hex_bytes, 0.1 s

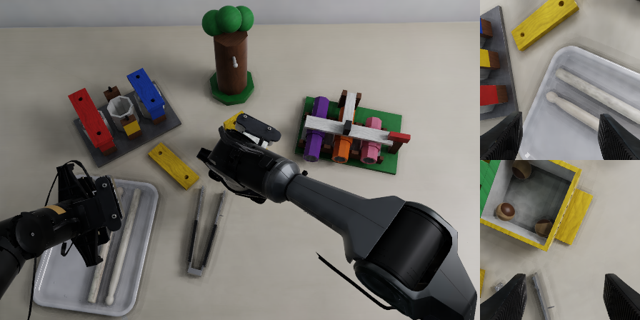R 7 770 307, 7 97 22, 87 5 -49, 58. L -239 734 246, 22 84 49, 27 44 -86, 57. Camera 856, 0 91 41, 100 0 0

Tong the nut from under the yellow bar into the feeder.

7FA7F87FF80080080063A82D851821825850733652
